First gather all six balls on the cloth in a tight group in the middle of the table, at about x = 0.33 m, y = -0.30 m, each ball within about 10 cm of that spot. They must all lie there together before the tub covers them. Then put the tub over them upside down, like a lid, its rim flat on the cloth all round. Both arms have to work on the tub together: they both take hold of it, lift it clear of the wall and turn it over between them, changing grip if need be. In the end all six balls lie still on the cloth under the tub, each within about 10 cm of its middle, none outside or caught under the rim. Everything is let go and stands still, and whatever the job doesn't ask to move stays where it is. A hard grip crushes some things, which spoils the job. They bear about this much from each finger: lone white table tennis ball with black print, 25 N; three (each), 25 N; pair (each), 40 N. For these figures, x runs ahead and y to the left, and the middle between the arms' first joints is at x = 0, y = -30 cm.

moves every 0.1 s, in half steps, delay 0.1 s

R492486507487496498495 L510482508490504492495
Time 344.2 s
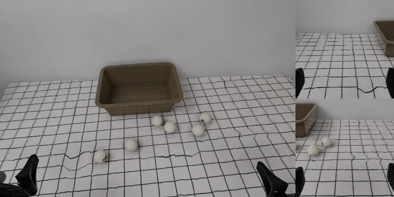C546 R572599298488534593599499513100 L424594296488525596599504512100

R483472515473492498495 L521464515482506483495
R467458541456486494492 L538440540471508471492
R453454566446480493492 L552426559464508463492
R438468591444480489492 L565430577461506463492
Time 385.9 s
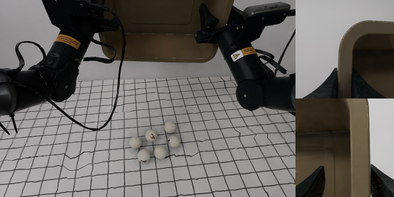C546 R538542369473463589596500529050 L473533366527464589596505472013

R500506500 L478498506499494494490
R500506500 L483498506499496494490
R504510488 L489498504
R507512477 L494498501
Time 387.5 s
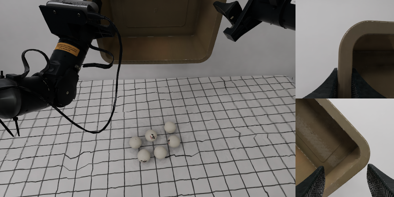C546 R537529351462518591561431539050 L469538367524463590597502475013

R462480530480470432500 L503526501
R466516548476472433500 L503526501
R470548555473472437500 L503526501
R477564558473470437500 L503526501
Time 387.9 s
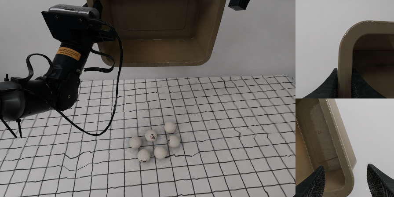C546 R530524357458541581525419554050 L469540367524463590597502475013

R486552546481480458500 L504520500
R492536533488488477500 L504516500
R500516519496498493500 L504512500
R505500509 L504512500
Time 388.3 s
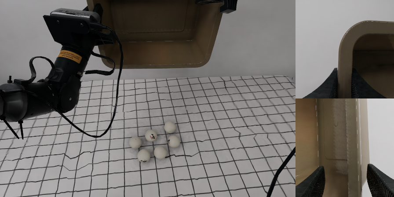C546 R527533364460559570500423564050 L469541367524463590597502475013

R507494503 L504512500
R507494503 L504512500
R507494503 L503510501
R507494503 L503506501
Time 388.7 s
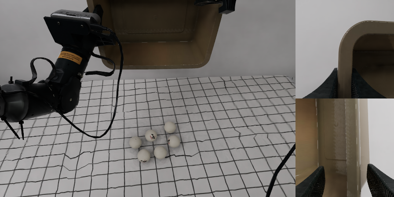C546 R527534365460559570499423564050 L469542367524463590597502475013

R505494501
R505496501
R503496501
hold
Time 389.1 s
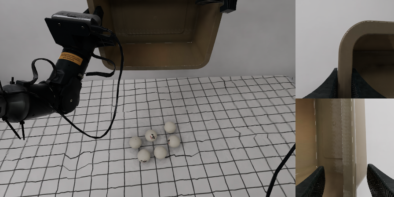C546 R527533365461559571500423564050 L469543367524463590597502475013

hold
hold
hold
R500500500500500500460
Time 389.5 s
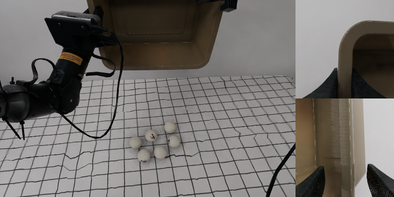C546 R527533365461558571500423564050 L469543367524463590597502475013

R501498502500500500460
R499498503500500500465
R501500502500500500485
R501502502500500500488
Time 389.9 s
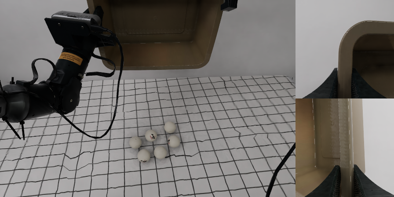C546 R527532365461558571500423563013 L469543367524463590597502475013

R498502501500500500488
R501502502500500500488
hold
L500500500501500502538
L500502500501500502538
L501504502499500503529
R497492499 L504508502498498504509
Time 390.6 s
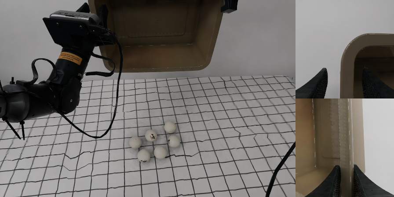C546 R528534365461560570499424565013 L469541367523461589597501475045

R496486498 L504510502
R496486498 L502510503
R496486498 L500510504
R497488499 L498512492
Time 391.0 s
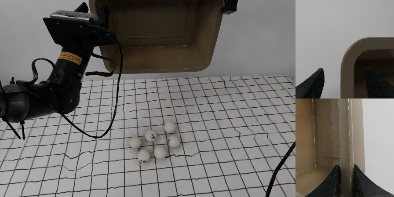C546 R528534365462560570499424565013 L469541367523461589597502475050

R497488499 L495514480
R497498499 L490528468476508487500
R498508501 L488532461460514473500
R498518501 L487538456445516459500
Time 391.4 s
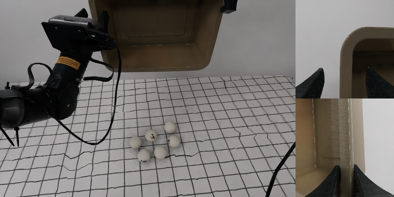C546 R528534366461559571500423564013 L468545364524467591597498474050

R497526502 L487546456439516453500
R497530502 L491538454438514448500
R497530502 L495528454442512446500
R497530502 L503508463444510443500
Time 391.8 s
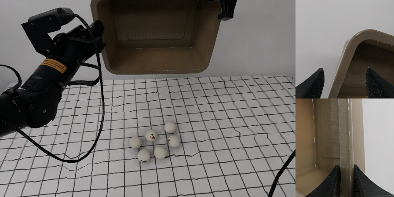C546 R528537366462559571500423564013 L467549357526488596591470471050

R497530502 L510494473446508442500
R497530502 L515480486447506439500
R497528502 L516470492448502438500
R498528504 L517468497448498441500
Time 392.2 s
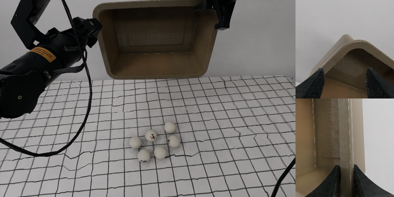C546 R528543367462559571499423564013 L469548352530511595571431485050

R499528503 L518470499446496442500
R499530503 L521472504445494444500
R499530503 L519478512442490446500
R500528504 L519502528439486453500
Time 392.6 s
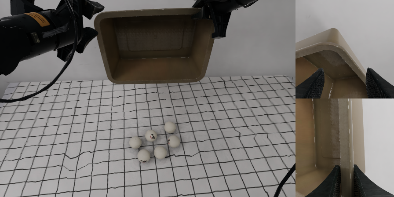C546 R527548367461559571499423564013 L473542352536527589543411510050

R502528503 L523520538435484458500
R502526503 L522544545432480461500
R502526503 L518560545430478465500
R502526503 L514570546432476469500
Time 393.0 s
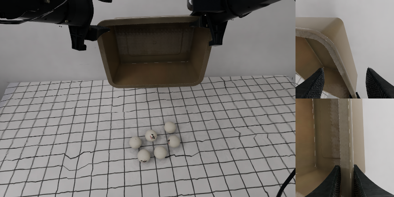C546 R527552368461559571499423564013 L477543357537546581523411540050

R504524502 L514574546433474470500
R504516502 L510558540454480481500
R503508501 L507540531475488489500
R504502500 L501520518491494496500
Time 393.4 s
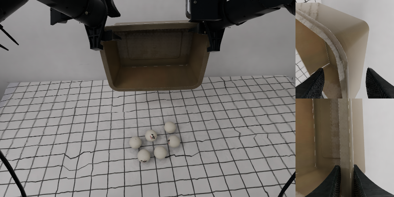C546 R527556368461559571499423564013 L481555365536568564502431572050

R504502500 L499506510
R504502500 L496500505
R504502500 L496500505
L495500503
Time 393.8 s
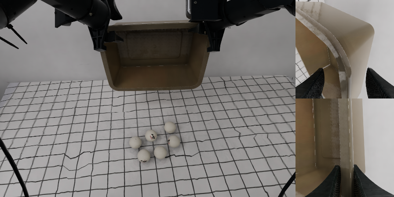C546 R527556368461559571499423564013 L481556366536569563500432573050

L495500503
L495500503
L497500502
hold
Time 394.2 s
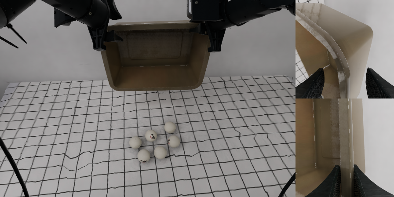C546 R527556368461559571499423564013 L481556366536569563500432573050

hold
hold
L499502498500500500460
L501504497500500500460
L501504497500500500465
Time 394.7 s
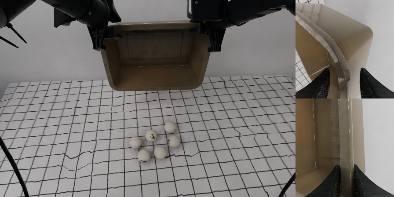C546 R527556368461559571499423564013 L481556367536569563500432574025

L501504497500500500485
R499510491506500499490 L501512490507500500489
R500518484513500499490 L501520483514500501489
R497536469528502500490 L499538468529500501489
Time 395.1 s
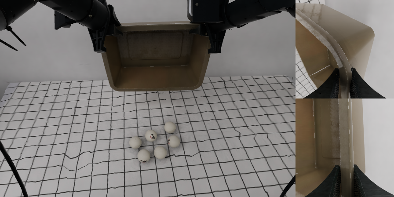C546 R528558367461558571499422563013 L481558365536568564499432573012

R496548458541502498490 L498550459540500501490
R496558447549500501490 L500560446549502501490
R496562439553496503490 L500562439554502500490
R497560425549496503490 L501562425551504499490
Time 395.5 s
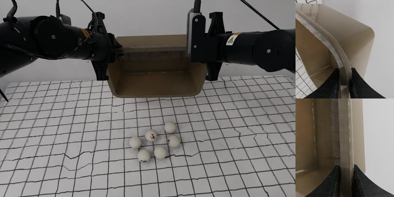C546 R527568359462544581500412547013 L481569357536555575499419559012

R494556413544498504490 L501556413548504499490
R498550403538502501490 L499550402540498501490
R500546400533504501490 L498546396533494504490
R499542414526502501490 L497540410525494503490
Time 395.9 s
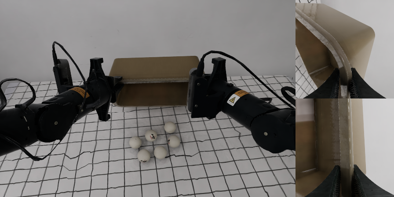C546 R527580343460525588500404528013 L481581342537537585500408540012

R497536429522500501490 L496536428522496501490
R494526455519498500490 L495528454517498501490
R493524474514498501490 L495526473514498501490
R493516485509498499490 L496518486507498500490
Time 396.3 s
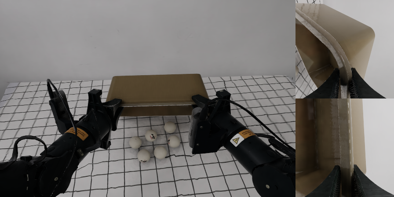C546 R528586332461516591501402517013 L481587330536528589500405530012

R494510494 L498510492
R493504497 L498504497
R492504498 L497504499
R493504497 L497504499
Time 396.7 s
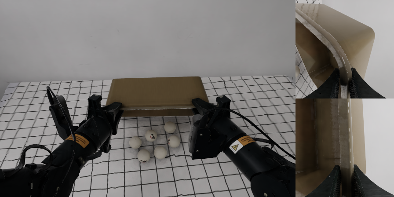C546 R528588331461513591501401515013 L481588329536526590500404528012

R493504497 L497506499
R495504499 L497504499
R497504499 L497504499
hold
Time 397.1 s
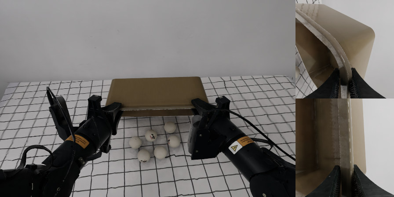C546 R527588331461513591501401514013 L481588329535526590500404528012

hold
hold
hold
R498502492497498499514 L500502493500500500514
R497502488496498500509 L500502488498500501510
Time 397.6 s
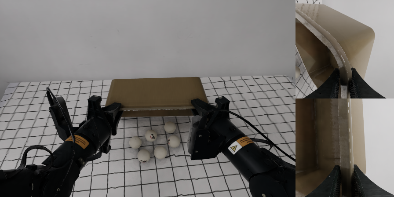C546 R527588331461513591501401514014 L481589329535526590500404528013

R499520468488500500506 L501518467496500500507
R502544450478500499500 L504530449
R504560437473502498500 L504540437496502500500
R505562431471502499500 L503542435494502501500
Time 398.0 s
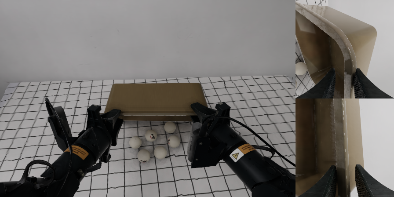C546 R526590326460515590501402518022 L481593324534528590499405530022

R505566431470504497500 L502548438493500500500
R508570432470506497500 L502550441494496501500
R509578441474510495500 L500558446492492502500
R511584449475514494500 L499562452489488504500
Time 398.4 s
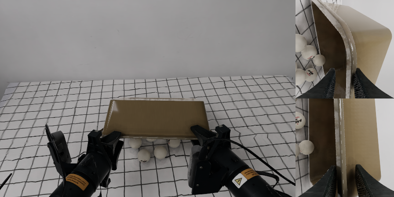C546 R526598315461527588501404530022 L481601313534532589500406534022

R512590458477516493500 L497568460486484504500
R512596462475518494500 L497574464484484505500
R514606468473518493500 L500580472483486503500
R514610473472518492500 L503582477483486503500
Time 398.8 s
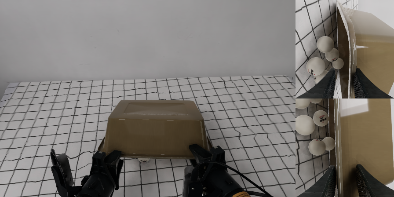C546 R525607309466532588500406534024 L480611307526538589501408539022

R509594480474516495500 L510568485484488500500
R503578486475514497500 L510560489484490500500
R503562489477510497500 L509546492485496498500
R503554489480506498500 L509538492486500497500
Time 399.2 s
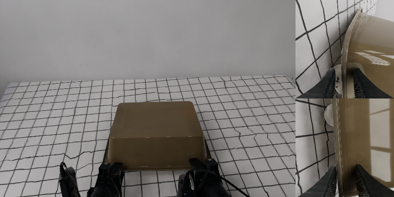C546 R527622306475543587500411545022 L479624304517547587501412547022

R505540490483504499500 L511522496491502496500
R505528492486504499500 L512512497495502499500
R506522494488502500500 L512506497
R506520494490502499500 L512504497
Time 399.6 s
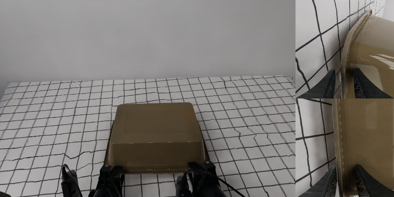C546 R527625305476547585500412548022 L479627304516550585500414550022

R506520494490502499500 L512504497
R507520496492504498500 L510504497
R507516496492504498500 L508504498
R505510497 L506502499
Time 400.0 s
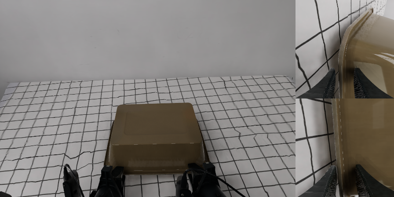C546 R527626305476548584500413550022 L480627304517550585500414551022

R503506498 L504500500
hold
hold
hold
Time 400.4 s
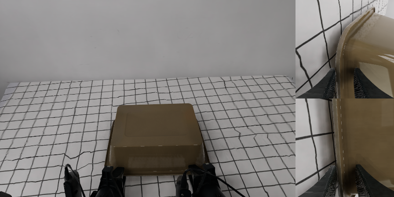C546 R527628304477551583500415552022 L480628303517551584500414552022

R500496493501500502522 L501494495501502497523
R502490487501498502522 L499490487501502497523
R507470473502496503511 L493470474502502496511
R512452462505496504500 L489450462506502494500
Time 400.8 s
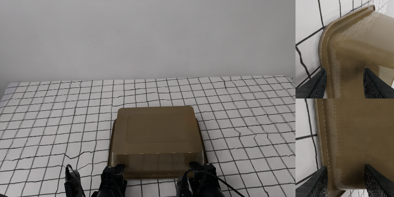C546 R527627304477550583502414552043 L482627302519551584500414552044

R518438468506494506500 L478434471509500492500
R524430481509496506500 L470426485511500491500
R524436493509496506500 L467432496511498491500
R523446495510496505500 L469442500510498494500
